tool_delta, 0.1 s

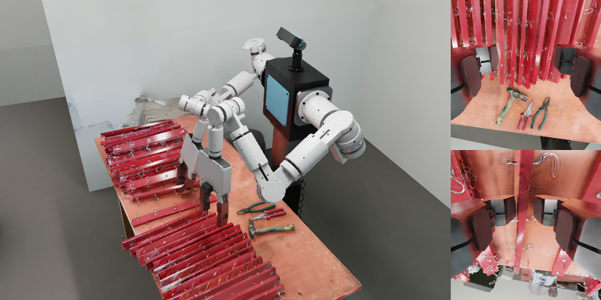R -212 1269 1524, -29 96 0, 40 12 -91, 39. L -48 1124 1178, -3 100 -5, -58 2 82, 102. Camera 1298, 0 56 83, 100 0 0

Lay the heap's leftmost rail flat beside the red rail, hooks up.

R501501500499500500499 L498502501500500500499
